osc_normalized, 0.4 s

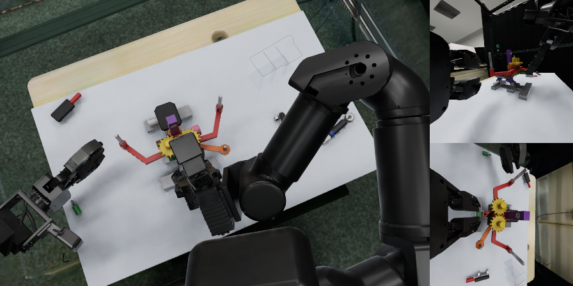R 343 5 96, 51 3 -86, 5 -100 -1, 16. L 464 179 118, 45 -88 -16, -3 17 -99, 26. Camera 131 40 1046, 25 -12 -96, -39 -92 1

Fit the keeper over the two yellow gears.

[0.038, 0.002, 0.003, 0.009, 0.032, -0.011, 1.00, 0.000, 0.000, 0.000, 0.000, 0.000, 0.000, 0.36]
